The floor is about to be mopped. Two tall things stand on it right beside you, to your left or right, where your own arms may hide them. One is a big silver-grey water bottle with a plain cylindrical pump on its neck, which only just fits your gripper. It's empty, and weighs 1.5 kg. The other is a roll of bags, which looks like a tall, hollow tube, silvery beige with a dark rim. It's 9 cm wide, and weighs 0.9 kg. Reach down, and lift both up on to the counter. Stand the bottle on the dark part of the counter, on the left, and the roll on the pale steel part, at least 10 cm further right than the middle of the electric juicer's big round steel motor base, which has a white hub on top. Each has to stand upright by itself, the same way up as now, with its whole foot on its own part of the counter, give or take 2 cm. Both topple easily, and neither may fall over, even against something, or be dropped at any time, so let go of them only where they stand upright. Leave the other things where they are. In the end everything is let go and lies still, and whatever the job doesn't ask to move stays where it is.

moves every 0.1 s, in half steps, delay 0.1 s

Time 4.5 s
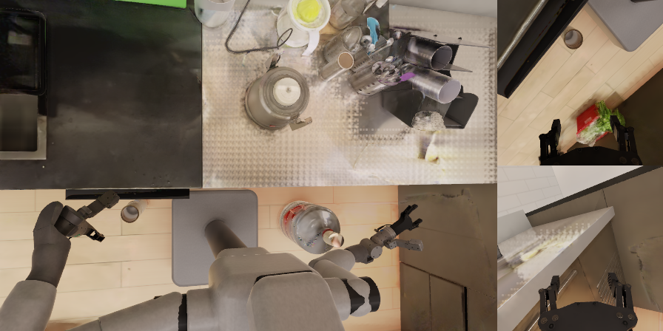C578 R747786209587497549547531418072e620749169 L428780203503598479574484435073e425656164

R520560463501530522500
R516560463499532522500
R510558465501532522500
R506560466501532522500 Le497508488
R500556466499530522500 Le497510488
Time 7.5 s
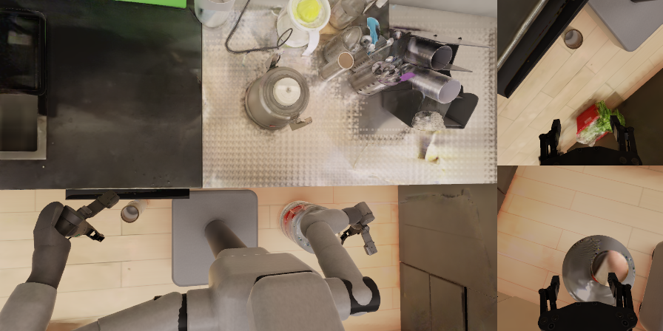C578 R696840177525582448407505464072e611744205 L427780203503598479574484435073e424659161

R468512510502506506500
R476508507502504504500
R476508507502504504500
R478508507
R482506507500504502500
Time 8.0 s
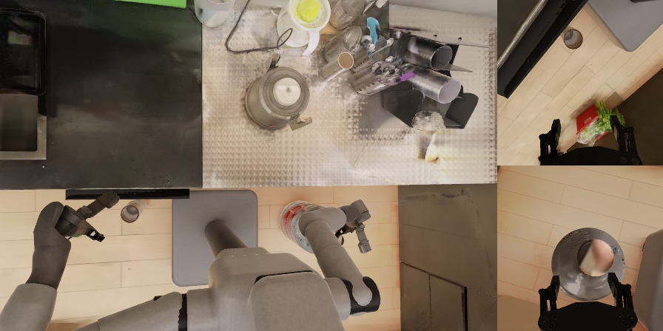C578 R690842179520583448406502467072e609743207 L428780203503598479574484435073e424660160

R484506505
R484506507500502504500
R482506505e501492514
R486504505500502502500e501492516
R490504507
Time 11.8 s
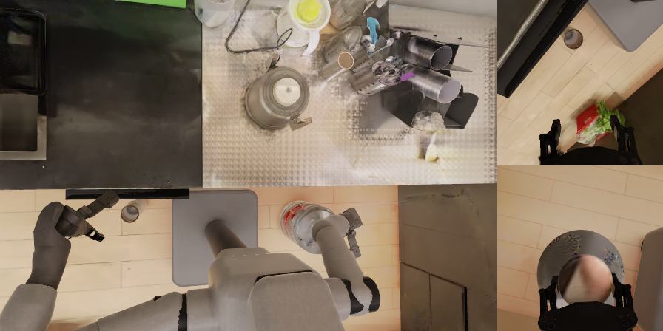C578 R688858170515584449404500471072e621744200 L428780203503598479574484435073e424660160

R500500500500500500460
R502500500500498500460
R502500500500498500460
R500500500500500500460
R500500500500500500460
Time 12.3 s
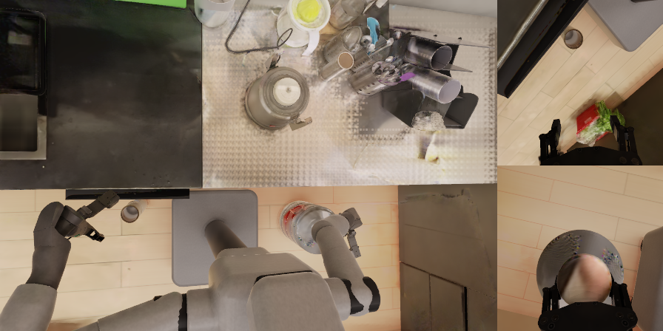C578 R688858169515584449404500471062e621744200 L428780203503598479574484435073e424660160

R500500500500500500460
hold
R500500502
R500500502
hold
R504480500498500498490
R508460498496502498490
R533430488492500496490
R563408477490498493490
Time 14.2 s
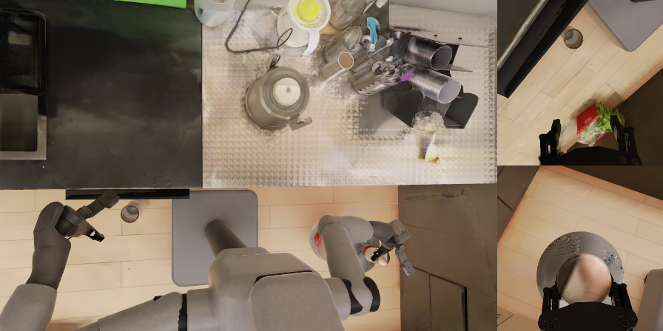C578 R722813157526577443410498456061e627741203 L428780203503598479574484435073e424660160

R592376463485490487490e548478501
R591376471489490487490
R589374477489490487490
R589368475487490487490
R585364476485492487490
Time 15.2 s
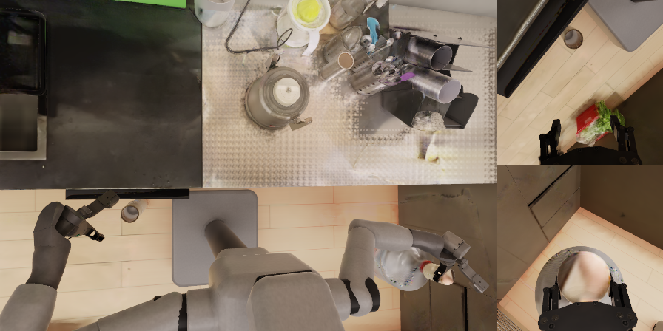C578 R759761150547563438421498438061e649730200 L428780203503598479574484435073e424660160

R564358501487492485490
R560354501487492485490
R554354503485492485490
R552352505485492485490
R547350510487494485490
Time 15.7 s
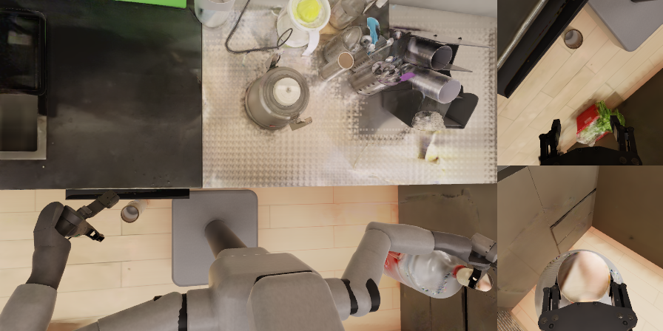C578 R773733154557555439428498431061e658721199 L428780203503598479574484435073e424660160

R541350510487494483490
R533348514487494481490
R529350519487494483490
R523348521487494481490
R517348523487494481490
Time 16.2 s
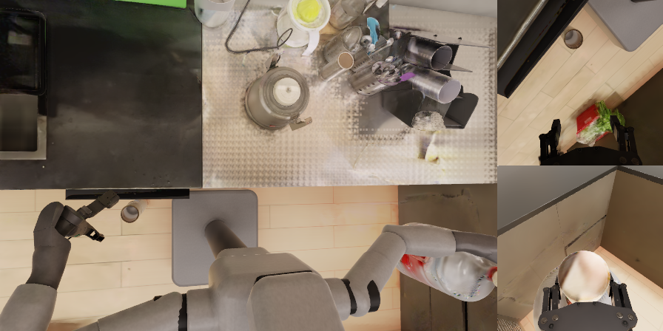C578 R781704161567543439433499425061e664711199 L428780203503598479574484435073e424660160

R509350528487494481490e515456513
R504350530487494481490e513456515
R496356536489496481490
R492356538489496479490
R486360545487494479490
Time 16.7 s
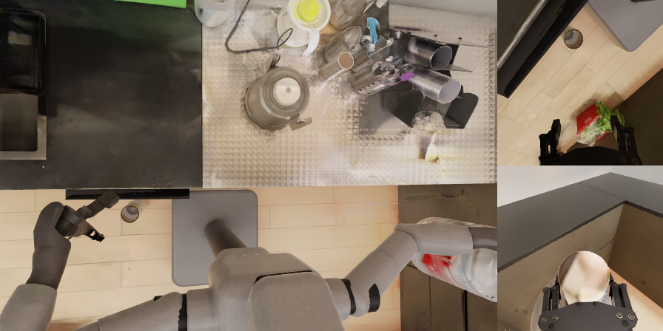C578 R783678171575532441439498421061e667702202 L428780203503598479574484435073e424660160

R480364547487492479490
R473366553489492479490
R469366556491492476490
R467374562491490476490
R465380564491490478490e495470524
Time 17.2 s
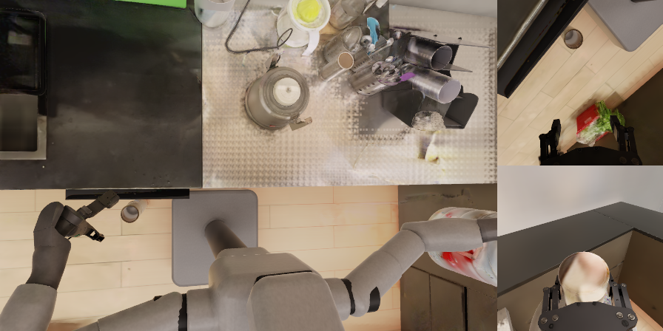C578 R779652187583516447447498415061e668696204 L428780203503598479574484435073e424660160

R463384568493488480490e493470528
R462390572495486480490
R462394578495482480490
R460398582495482480490
R460400582497480482490
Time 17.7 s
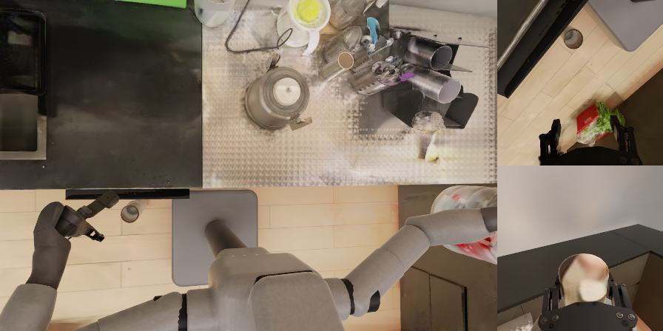C578 R771628210592502461461498408061e667689210 L428780203503598479574484435073e424660160

R460402584499478482490
R464410578499478484490
R468416574499478486490
R475432549501482488490
R480444531501488490490
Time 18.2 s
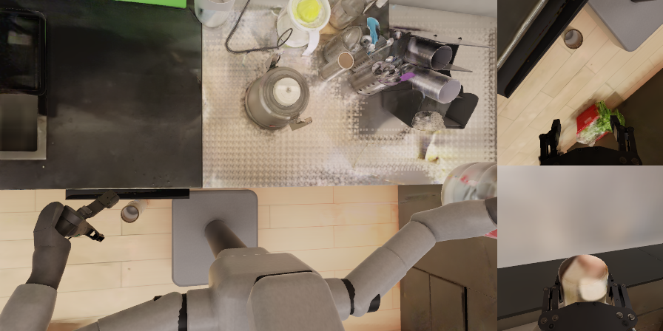C578 R765611231598493481480498402061e665682214 L428780203503598479574484435073e424660160

R486462509502496494490
R490474497502500494490
R491482490502502494490
R491482490502502494490
R491478488504502494490
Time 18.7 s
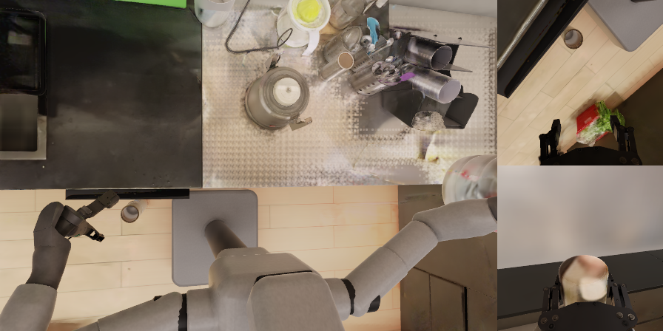C578 R764609233598493483483498401061e665680215 L428780203503598479574484435073e424660160

R491478488504502494490
R493482490504502496490
R496490496
R498496498
hold
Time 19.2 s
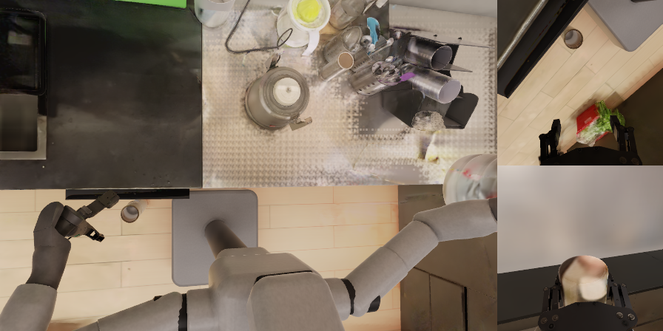C578 R763607231598491482482500402060e665679215 L428780203503598479574484435073e424660160

hold
hold
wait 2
R495482520500492498490
R490466541498486496490
R481444561500476494490
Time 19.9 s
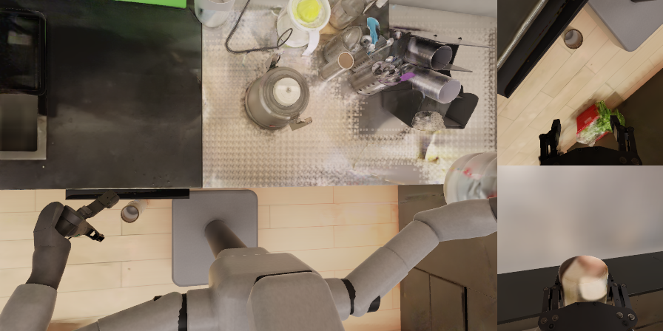C578 R763605234598490485485500401061e664678215 L428780203503598479574484435073e424660160

R478432573500470496490
R474420575502464496490
R472418574502462496490
R471418562502464496490
R469420558502464498490
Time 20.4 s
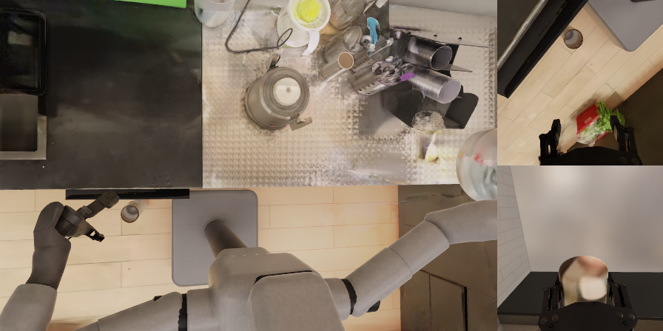C578 R757588254598486515515499401061e663666216 L428780203503598479574484435073e424660160

R464422548504462498490
R460424544504460498490
R456428538504462498490
R454432534504462498490
R448436531504460498490
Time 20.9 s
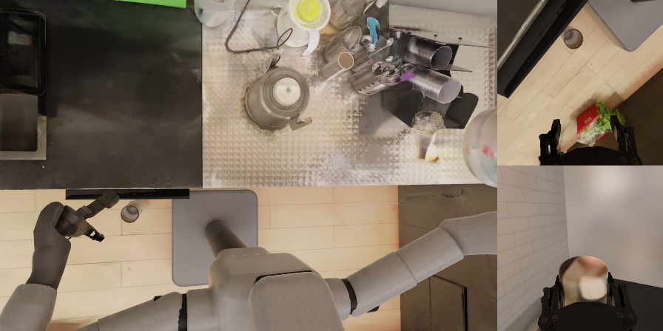C578 R747570268586485549549498413061e660651212 L428780203503598479574484435073e424660160

R443440529504460500490
R439446525506462500490
R433450526506462500490
R429456528504462500490
R425460528504462500490
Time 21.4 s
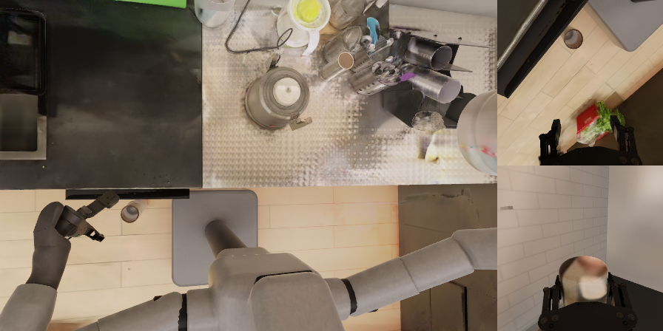C578 R733560276566485574575499434061e657641207 L428780203503598479574484435073e424660160

R423466526504462500490
R423470526504462500490
R421474526504464500490
R419476526504466500490
R417478526504466500490
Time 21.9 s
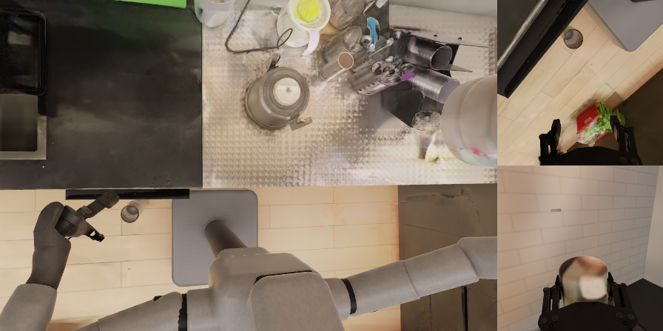C578 R718557282544484588589499455061e655637204 L428780203503598479574484435073e424660160

R417482526504466502490
R419484524502468502490
R417486524502468502490
R415486520502468502490
R413488521502468502490
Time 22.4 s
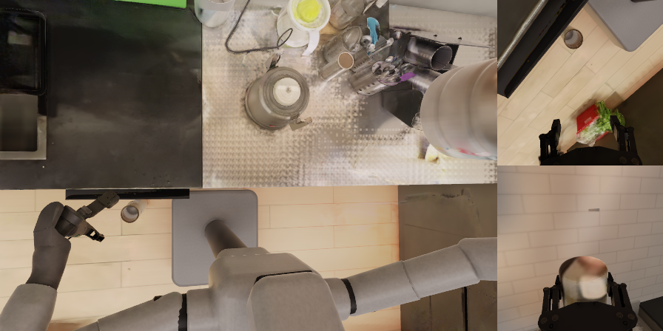C578 R700555289521485597598499479061e653634205 L428780203503598479574484435073e424660160

R415490520502468504490
R415490518502468504490
R413496521502468502490
R415496518502470502490e487500519
R415494516502470502490
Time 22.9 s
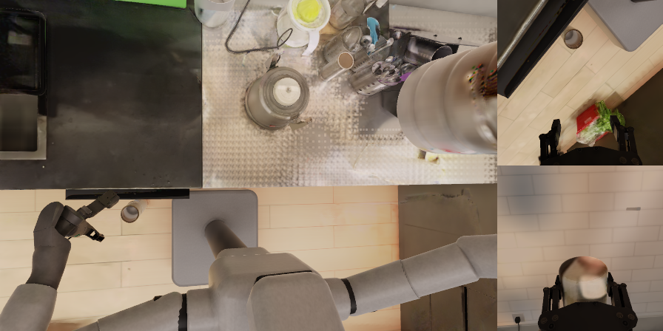C578 R682555295498485599600499502061e652634206 L428780203503598479574484435073e424660160

R411492513502468504490
R411494513502468504490
R415498512500470504490
R414496510500470504490
R414496508502470504490
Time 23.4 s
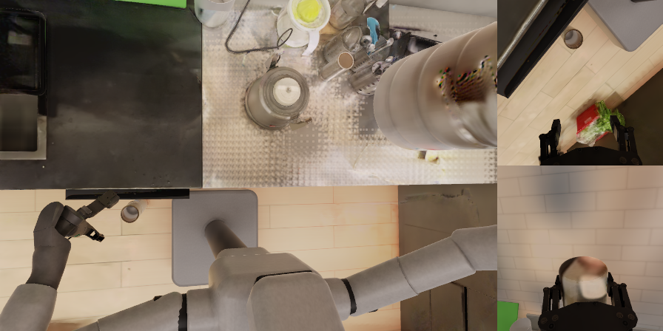C578 R663555299477485596597499524061e649634210 L428780203503598479574484435073e424660160

R414496506502472504490
R414498504500472502490
R412494501500472502490
R416494500502472504490
R418496500502472506490
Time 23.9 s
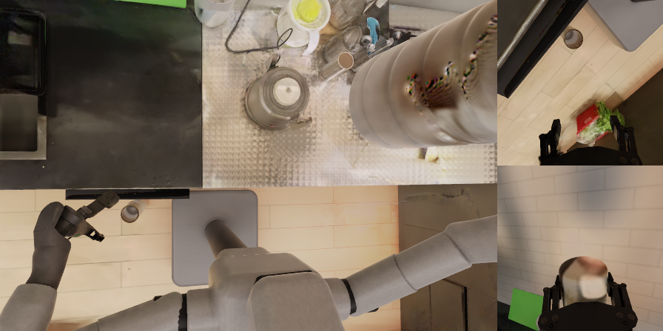C578 R644555301458485589590499543061e646634214 L428780203503598479574484435073e424660160

R416496498500472504490
R414494494500474504490
R418492494500474504490
R417494492502474504490
R419492492502476506490
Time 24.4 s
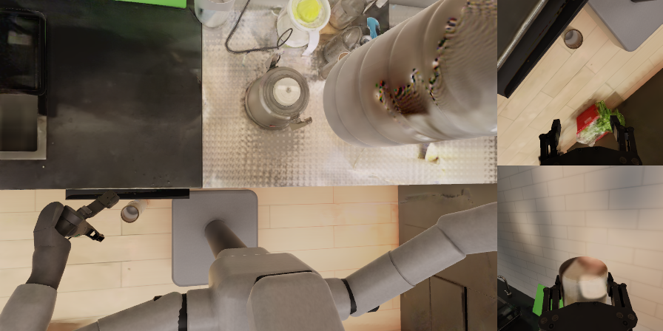C578 R623556303441485579580499560061e641635219 L428780203503598479574484435073e424660160

R419492490500476506490
R419492488500474504490
R421492486500476504490
R423494488500478504490
R421494486500478504490
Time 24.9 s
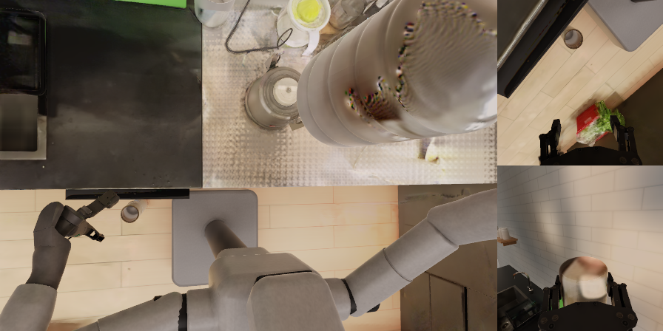C578 R604555302429484569570499572061e635636224 L428780203503598479574484435073e424660160

R421492484500478504490
R423492484498478506490
R425494484498480506490
R423496482498480504490
R423496484500480504490
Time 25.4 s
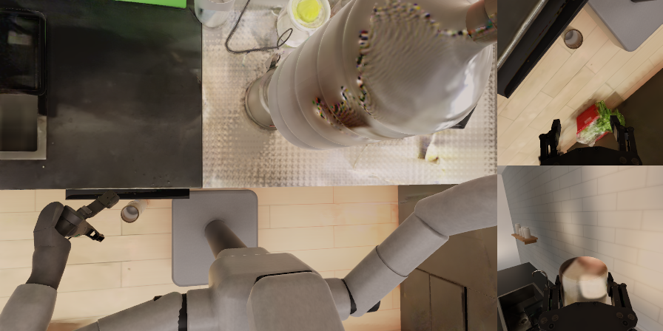C578 R585556301420484558559499581061e628637228 L428780203503598479574484435073e424660160

R425496484500480504490
R427498484500482504490
R427500484498482504490
R427500482498482504490e476504509
R427502482498482504490e476506509
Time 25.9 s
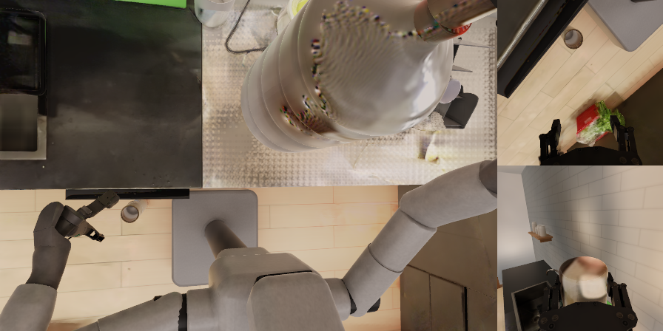C578 R568557300415484549550500587061e621638232 L428780203503598479574484435073e424660160

R429506488500486502490
R431508492498486502490
R429506484498484504490
R429506484498484504490
R433510487498486504490
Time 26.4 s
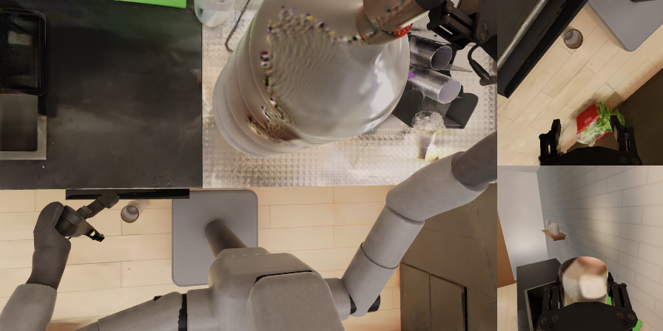C578 R550560298410485541542499591061e614640235 L428780203503598479574484435073e424660160

R435512489498486504490
R433512487498486504490
R435514489498488502490
R435516489498488504490
R437518491498488504490
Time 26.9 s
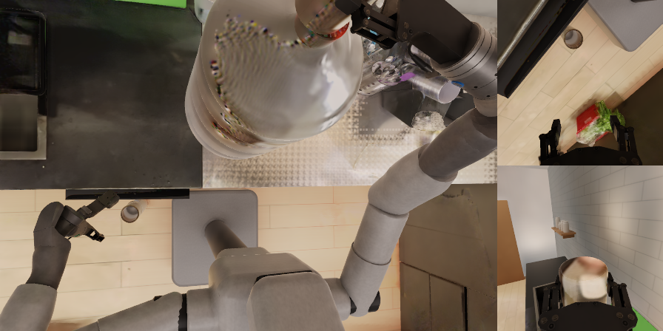C578 R532565298407486535535499594061e606644237 L428780203503598479574484435073e424660160

R437522491498488504490e482516509
R440524493498490504490e486518509
R440532499498492502490
R442532505498494502490
R444532499498492502490
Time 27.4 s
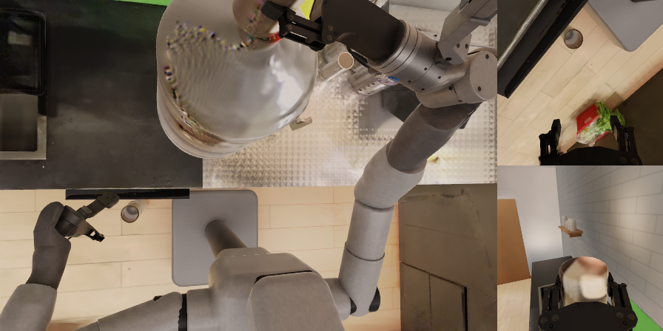C578 R514574299405486529530499596061e599649240 L428780203503598479574484435073e424660160

R444532497498492502490
R448536501496492502490
R448538501496494504490e490526509
R450540501498494504490e494528508
R452544503
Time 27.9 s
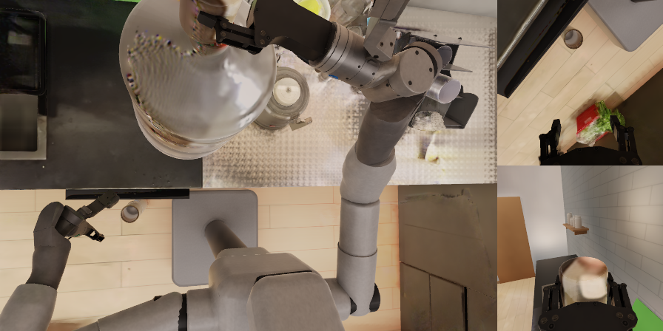C578 R499585299404486525525499597061e593656242 L428780203503598479574484435073e424660160

R456546506
R456546500496496504490
R456544500496494504490
R460546502498496502490e498524504
R462548504e504524506
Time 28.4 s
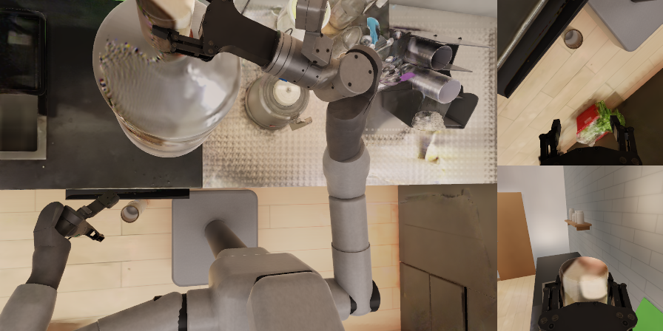C578 R487599301404487524525499597061e590664243 L428780203503598479574484435073e424660160

R466552506
R470554508
R468554502496496504490
R468552500496496506490
R474554501e510532505
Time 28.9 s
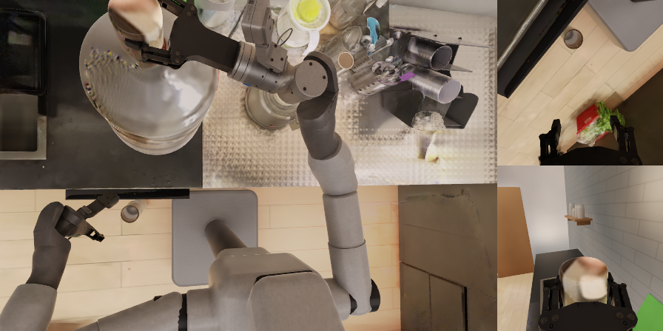C578 R478613302404488524525499597061e589672244 L428780203503598479574484435073e424660160

R478556501498500504490e516530505
R482558503
R488560509496504502490
R492556506496504504490
R494548500496502504490
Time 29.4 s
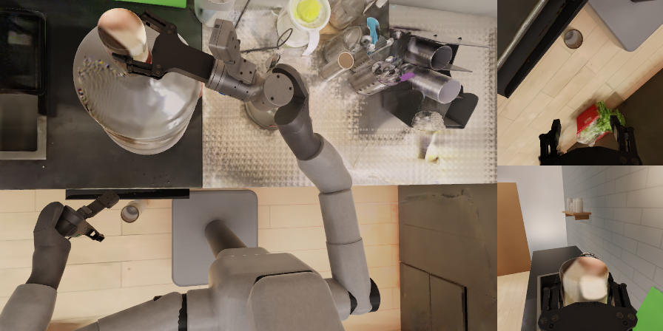C578 R471632303404488526527499596061e590681245 L428780203503598479574484435073e424660160

R500528502498500506490e520512503
R504520504498500506490e524502505
R504516504
R506510504498504504490
R506500502
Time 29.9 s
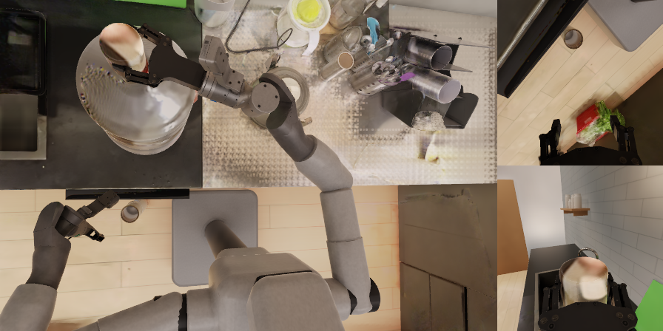C578 R470642303405488528529499596061e593686245 L428780203503598479574484435073e424660160

R506496500e514492503
R508494504e518486503
R508494504
R508490506
R508494506498502502490
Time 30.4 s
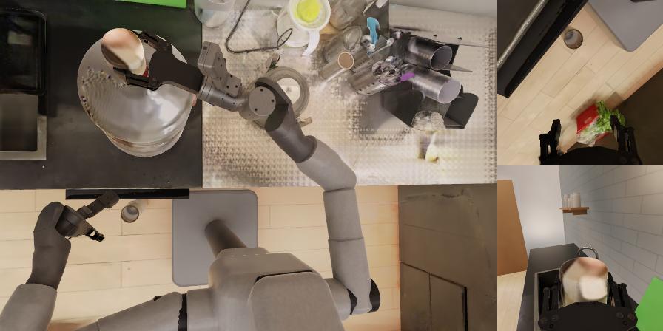C578 R469645303405487528528499596060e596686245 L428780203503598479574484435073e424660160

R508498508
R509502510
R509502510e514492503
R509502510e512490503
R509502512
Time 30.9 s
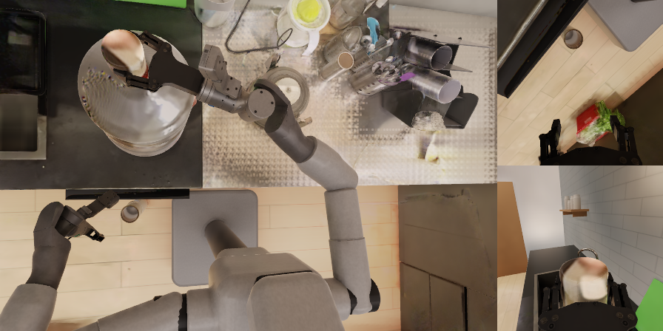C578 R470645302405486528529499596060e597686246 L428780203503598479574484435073e424660160

R507502512
R509502514
R509502514
R507502512
R504502506
hold
